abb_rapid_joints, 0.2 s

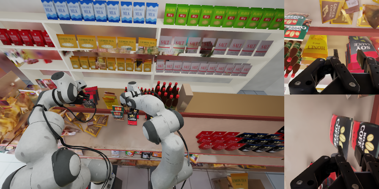R joints 23 22 4 -105 4 117 114, 524 42 181, -18 0 -98, 98 2 -18, 27. L joints -2 -23 22 -128 4 119 19, 469 420 414, 26 -1 -97, 0 100 0, 40. Camera -86 -43 1155, 65 0 -76, 3 -100 3
T_ROB_R: MoveAbsJ [22.6,21.6,4.4,-104.7,4.2,116.9,114.2], vmax, fine, tool0;
T_ROB_R: g_MoveTo 27.4;
T_ROB_L: MoveAbsJ [-1.6,-23.4,22.0,-127.6,3.8,119.5,19.3], vmax, fine, tool0;
T_ROB_L: g_MoveTo 39.8;

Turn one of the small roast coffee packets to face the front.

T_ROB_R: MoveAbsJ [21.5,11.6,4.3,-114.6,1.1,119.5,104.5], vmax, fine, tool0;
T_ROB_R: g_MoveTo 39.9;
T_ROB_L: g_MoveTo 40.3;
